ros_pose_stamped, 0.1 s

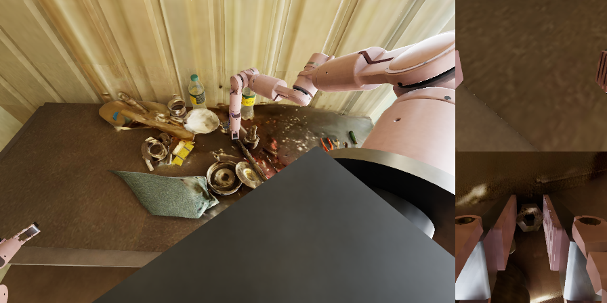R 545 -424 15, 0 0 -100, 89 -46 0, 19. L 585 436 97, 76 -1 -65, 2 -100 4, 81. Base. Head -36 54. Camera 52 -36 791, 47 -33 -82, -58 -81 0
right_pose: {position: {x: 0.5447, y: -0.4236, z: 0.0153}, orientation: {x: -0.855, y: -0.519, z: -0.001, w: 0.001}}
right_gripper: {position: 0.0186}
left_pose: {position: {x: 0.5852, y: 0.4356, z: 0.0965}, orientation: {x: 0.909, y: 0.017, z: 0.416, w: 0.014}}
left_gripper: {position: 0.0814}
base: {forward: 0.0000, left: 0.0000, turn_left: 0.000}
head: {pan: -0.620, tilt: 0.949}

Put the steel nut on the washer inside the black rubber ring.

right_pose: {position: {x: 0.5444, y: -0.4199, z: 0.0242}, orientation: {x: -0.853, y: -0.521, z: 0.001, w: 0.002}}
right_gripper: {position: 0.0106}
left_pose: {position: {x: 0.5852, y: 0.4357, z: 0.0965}, orientation: {x: 0.909, y: 0.016, z: 0.417, w: 0.014}}
base: {forward: 0.0000, left: 0.0000, turn_left: 0.001}
